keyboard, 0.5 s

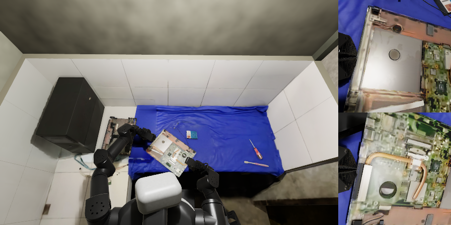R 155 1329 247, -31 90 32, 47 -15 87, 0. L -124 1328 458, 48 88 4, -44 28 -85, 0. Camera 1343, 0 88 47, 100 0 0

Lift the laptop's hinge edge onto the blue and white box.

R> a7 r8 w3 i1 L> d11 r6 s5 e1 l1
